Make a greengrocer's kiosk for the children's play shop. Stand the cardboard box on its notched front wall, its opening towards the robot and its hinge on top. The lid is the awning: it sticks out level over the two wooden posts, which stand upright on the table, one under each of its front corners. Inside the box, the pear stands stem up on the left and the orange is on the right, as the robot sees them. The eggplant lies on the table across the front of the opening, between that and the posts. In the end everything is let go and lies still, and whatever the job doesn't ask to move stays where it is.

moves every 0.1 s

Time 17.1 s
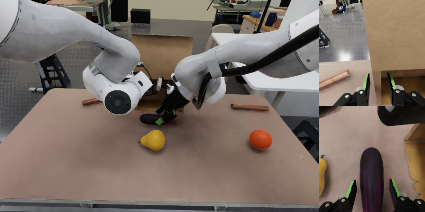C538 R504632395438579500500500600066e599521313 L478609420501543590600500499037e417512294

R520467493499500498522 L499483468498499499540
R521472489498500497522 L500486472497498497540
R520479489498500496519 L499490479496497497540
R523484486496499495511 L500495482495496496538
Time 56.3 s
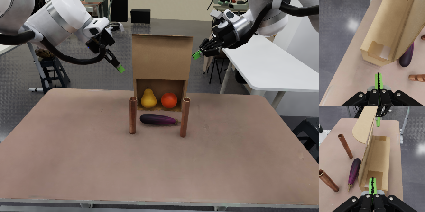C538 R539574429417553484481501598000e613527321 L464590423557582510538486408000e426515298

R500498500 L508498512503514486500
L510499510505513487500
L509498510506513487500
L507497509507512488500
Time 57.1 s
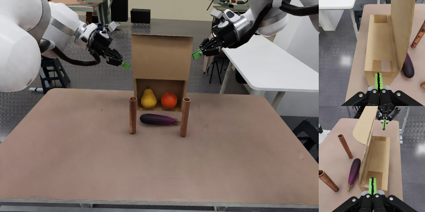C538 R539574429417553484482500598000e613527321 L470589430581559500504495400000e427524313

L504499504505506494500
L503498503503504495500
L502499502502503496500
L501499502
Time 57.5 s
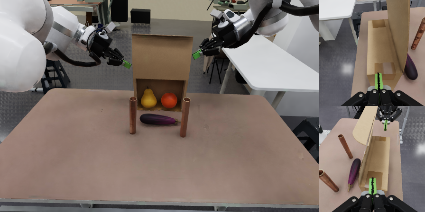C538 R539574429417553484482500598000e613527321 L471589431584554498498500400000e427526316

hold
hold
hold
hold
R494500500 L508501500
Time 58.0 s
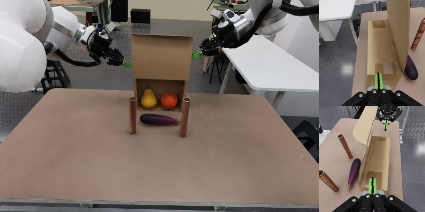C538 R539574429417553484482500598000e613527321 L472589431585553498498500400000e427527316

R488500499 L516501500
R479499498 L524505502
R474499497 L527507503
R481498494 L516511502
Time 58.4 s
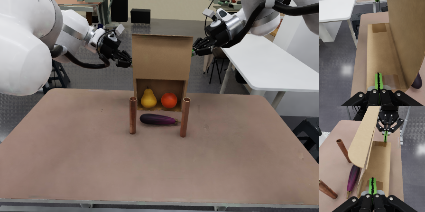C538 R530573427417553484481500598000e611526321 L481591431585553498498500400000e429527317

R491499492 L505511501
R501497487 L498508500
R501496482 L499506500
R500497473 L500506500
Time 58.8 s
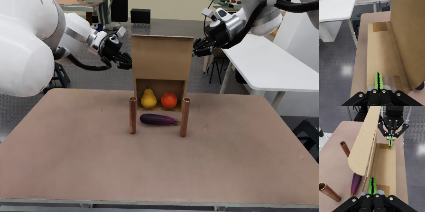C538 R529572421417553484481501598000e610522315 L481593431585553498498500400000e430528317

R500498466 L500506500
R500500478 L500506500
R501504479 L500506500
R500509475 L500506500
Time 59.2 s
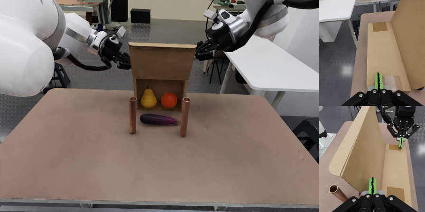C538 R529573410417553484481501598000e610516306 L481593431585553498498500400000e430528317

R501508477 L500506500
R500508479 L500506500
R500515477 L500506500
R501515481 L500506500
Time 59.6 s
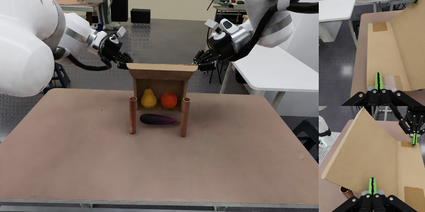C538 R530578400417553484481501598000e609512298 L481593431585553498498500400000e430528317

R500515484 L500506500
R499520483 L500506500
R500520486 L500506500
R500517491 L500506500
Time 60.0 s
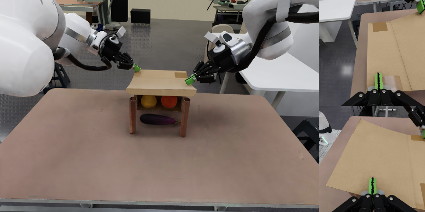C538 R530586394417553484482501598000e608510294 L481593431585553498498500400000e430528317

R500516492 L500506500
R500521492 L500506500
R499514496 L500506500
R498504500 L500506500
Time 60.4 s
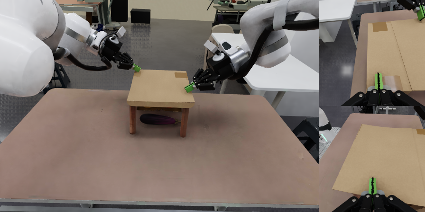C538 R530592392417553484482501598000e608510293 L481593431585553498498500400000e430528317

R499503500 L500506500
R499502501 L500506500
R499502501 L500506500
R503495501 L496500500
R507489501 L491494500
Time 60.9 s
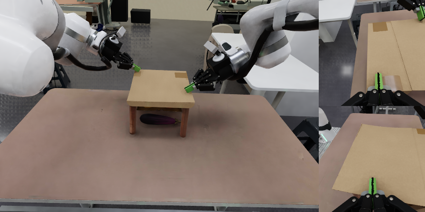C538 R530592392417553485482500598000e608510293 L481593432585553498498500400000e429528317

R523477501500500500540 L476481499500501501540
R535470500500500500540 L465469498500501500540
R543468500500500500540 L457468498500501500540
R542471499499499500540 L458473498500501500540
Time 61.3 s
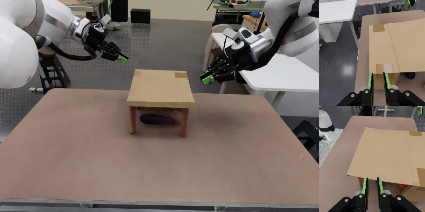C538 R545580392416553486483500599025e610508287 L466581431585553498497500400027e423525316

R530481500499499500540 L471482499499500501540
R519488500500499500540 L482488499499500501540
R506496500500499499540 L495496499500500501540
R501498499500499499540 L499500500500500500537
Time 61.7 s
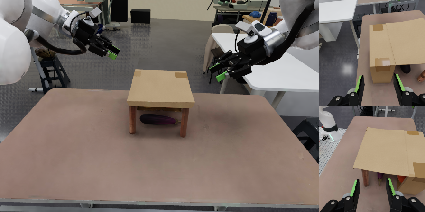C538 R552575392416553485482500598058e611508286 L459577431585553498497500400064e420525316

R500499500500500500534 L499500500500500500528
R500500500500500500525 L500500500500500500519
R500499500500500500517 L500500500500500500510
R500499500500500500508
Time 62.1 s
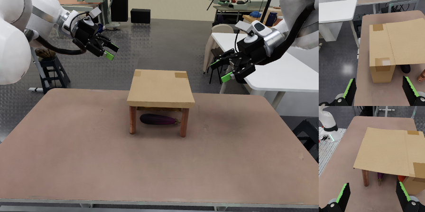C538 R552575392417553485483500598088e611508286 L459577431585553498498500400088e420525316

hold
hold
hold
hold
